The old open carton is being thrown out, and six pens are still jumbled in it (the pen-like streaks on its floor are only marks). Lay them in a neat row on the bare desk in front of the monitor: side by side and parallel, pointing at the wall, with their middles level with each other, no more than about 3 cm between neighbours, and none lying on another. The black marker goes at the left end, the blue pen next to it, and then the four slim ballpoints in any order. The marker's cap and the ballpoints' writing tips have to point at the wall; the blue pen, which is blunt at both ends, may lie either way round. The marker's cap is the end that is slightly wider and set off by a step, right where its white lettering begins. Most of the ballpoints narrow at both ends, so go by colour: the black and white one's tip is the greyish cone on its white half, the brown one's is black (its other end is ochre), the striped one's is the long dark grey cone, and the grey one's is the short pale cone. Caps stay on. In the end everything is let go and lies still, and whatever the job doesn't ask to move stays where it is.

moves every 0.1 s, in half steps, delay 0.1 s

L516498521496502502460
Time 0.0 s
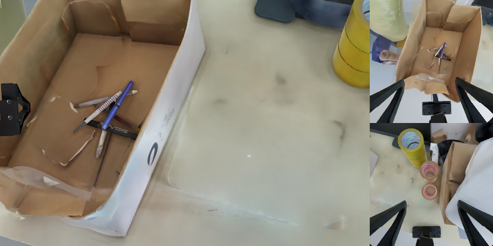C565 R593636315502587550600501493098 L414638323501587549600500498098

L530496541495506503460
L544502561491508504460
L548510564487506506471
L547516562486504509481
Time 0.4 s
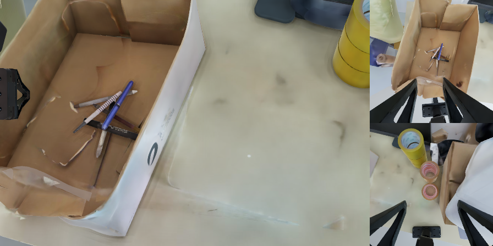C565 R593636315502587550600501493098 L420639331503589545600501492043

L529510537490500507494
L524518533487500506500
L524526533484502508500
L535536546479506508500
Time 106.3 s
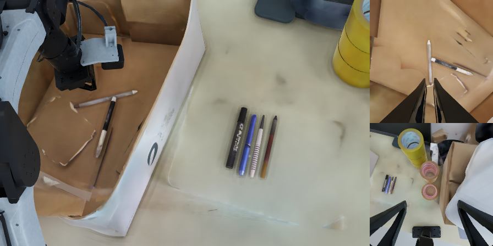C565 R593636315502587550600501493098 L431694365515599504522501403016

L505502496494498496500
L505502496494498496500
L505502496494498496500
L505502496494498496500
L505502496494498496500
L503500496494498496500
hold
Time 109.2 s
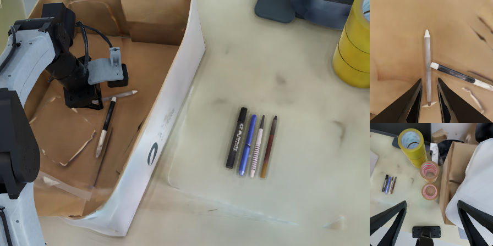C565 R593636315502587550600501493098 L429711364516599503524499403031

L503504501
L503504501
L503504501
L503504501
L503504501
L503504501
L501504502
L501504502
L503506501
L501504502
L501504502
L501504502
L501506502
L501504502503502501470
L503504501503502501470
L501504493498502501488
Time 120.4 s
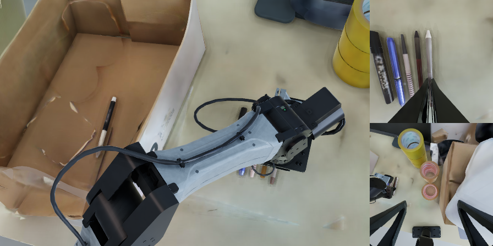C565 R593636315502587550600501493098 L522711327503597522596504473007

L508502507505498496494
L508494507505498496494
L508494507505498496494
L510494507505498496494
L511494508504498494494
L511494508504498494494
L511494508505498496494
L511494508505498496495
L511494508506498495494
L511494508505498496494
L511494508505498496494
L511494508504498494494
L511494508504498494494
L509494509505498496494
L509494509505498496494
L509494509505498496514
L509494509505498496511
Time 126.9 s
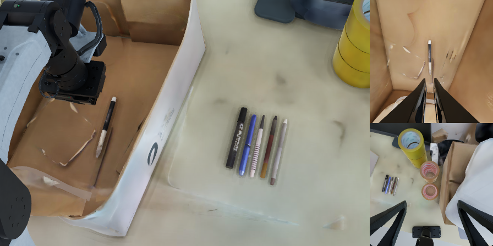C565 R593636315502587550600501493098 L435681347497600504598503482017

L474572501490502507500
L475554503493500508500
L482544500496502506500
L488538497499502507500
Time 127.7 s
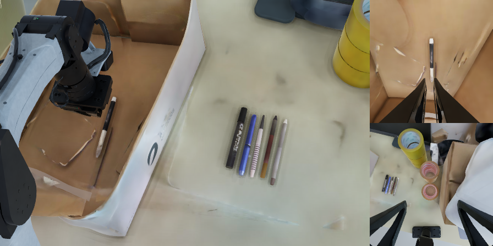C565 R593636315502587550600501493098 L433694347496600498598504482017

L506504489495502494500
L507504486496502495500
L505504487496502495500
L503504488494502496500
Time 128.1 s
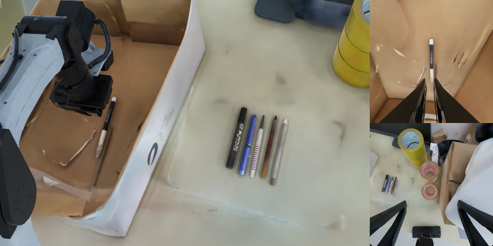C565 R593636315502587550600501493098 L433694347496600498598504482017

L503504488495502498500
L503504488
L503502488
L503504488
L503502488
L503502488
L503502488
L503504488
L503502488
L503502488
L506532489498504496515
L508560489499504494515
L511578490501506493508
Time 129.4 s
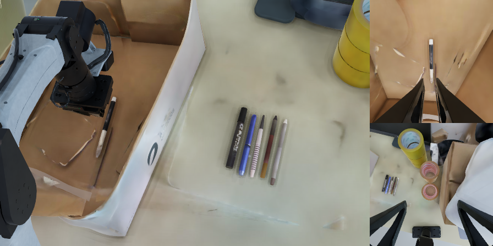C565 R593636315502587550600501493098 L433695347496600498598503482027

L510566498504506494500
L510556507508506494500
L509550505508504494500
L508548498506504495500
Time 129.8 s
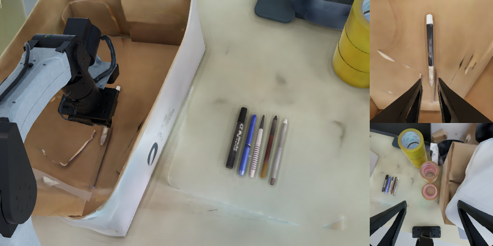C565 R593636315502587550600501493098 L434704346497600498598502481031

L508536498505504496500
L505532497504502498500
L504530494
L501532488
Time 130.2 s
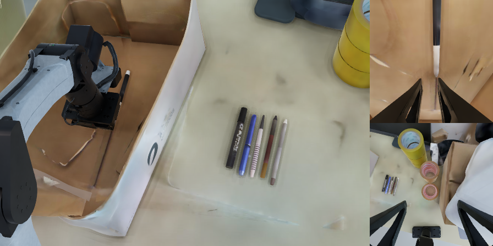C565 R593636315502587550600501493098 L434708347498600501598502480031

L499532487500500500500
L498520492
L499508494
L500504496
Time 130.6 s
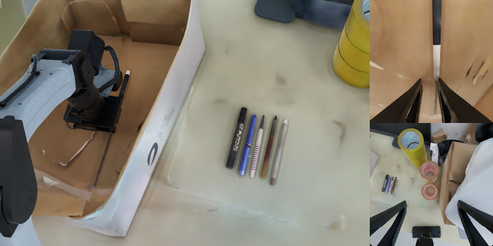C565 R593636315502587550600501493098 L434711346498600501598502480031

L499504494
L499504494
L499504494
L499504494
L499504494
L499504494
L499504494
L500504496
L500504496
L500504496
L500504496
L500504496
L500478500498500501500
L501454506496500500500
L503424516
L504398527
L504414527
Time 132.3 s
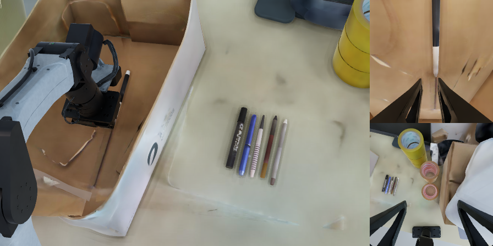C565 R593636315502587550600501493098 L434705348498600502598502480031

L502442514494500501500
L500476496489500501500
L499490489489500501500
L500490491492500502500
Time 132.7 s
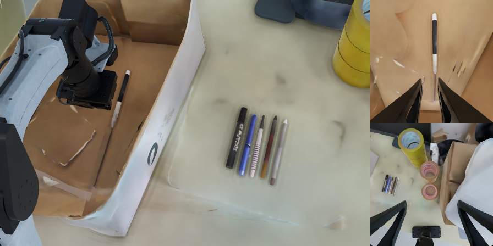C565 R593636315502587550600501493098 L435697352498600504598502480031

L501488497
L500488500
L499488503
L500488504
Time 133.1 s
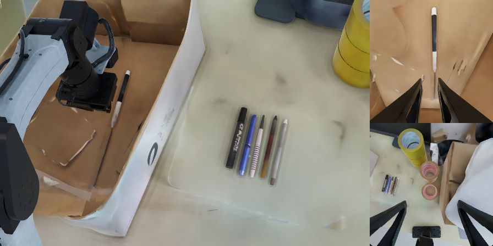C565 R593636315502587550600501493098 L435697351498600502598502480031

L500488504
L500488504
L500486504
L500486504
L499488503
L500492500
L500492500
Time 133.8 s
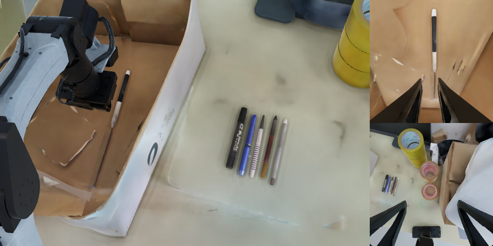C565 R593636315502587550600501493098 L435697352498600502598502480031

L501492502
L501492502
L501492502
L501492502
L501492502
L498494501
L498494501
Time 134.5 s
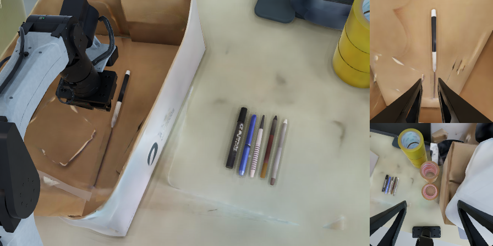C565 R593636315502587550600501493098 L435696352498600501598502480031

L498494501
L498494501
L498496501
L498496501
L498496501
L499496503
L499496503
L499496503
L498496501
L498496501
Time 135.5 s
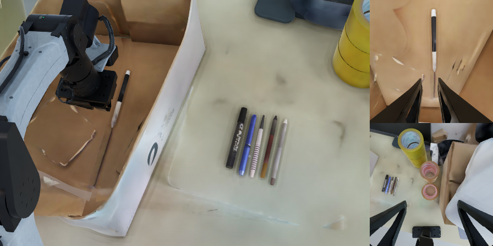C565 R593636315502587550600501493098 L435696352498600501598502480031

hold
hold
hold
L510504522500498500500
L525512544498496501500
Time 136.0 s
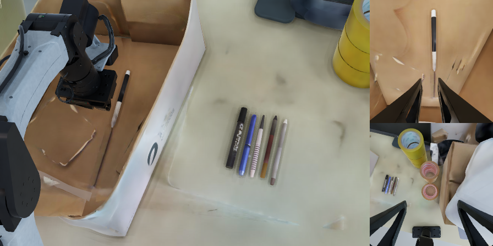C565 R593636315502587550600501493098 L435696352498600501598502480031

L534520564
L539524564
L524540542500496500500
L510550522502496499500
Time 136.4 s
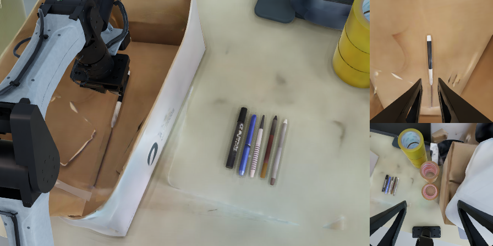C565 R593636315502587550600501493098 L441699363498600502598502480031

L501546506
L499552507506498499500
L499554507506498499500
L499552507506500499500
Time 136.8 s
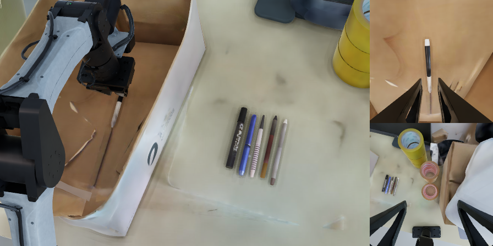C565 R593636315502587550600501493098 L441705363498600501598502481031

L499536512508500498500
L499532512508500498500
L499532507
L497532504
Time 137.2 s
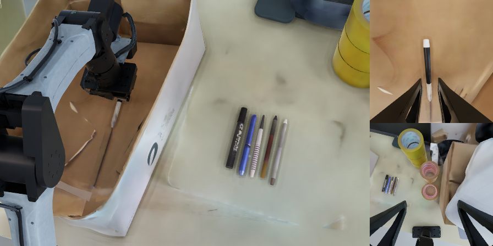C565 R593636315502587550600501493098 L441709363498600502598502481031

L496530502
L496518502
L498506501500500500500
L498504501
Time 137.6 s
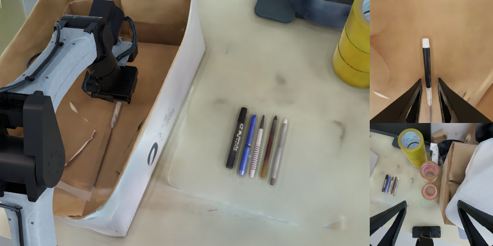C565 R593636315502587550600501493098 L441711363498600502598502481031

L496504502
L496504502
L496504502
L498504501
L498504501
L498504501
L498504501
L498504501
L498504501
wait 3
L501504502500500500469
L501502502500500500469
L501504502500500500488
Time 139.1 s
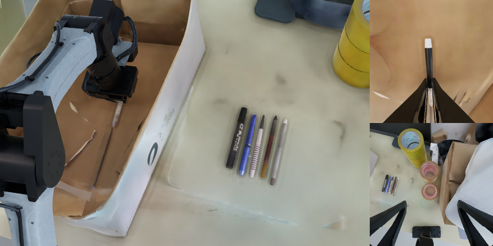C565 R593636315502587550600501493098 L441711363498600502598502481010

L500504500500500500494
L500502500500500500494
L500504500500500500494
L502484504
L502464508
L503436512
L502414510
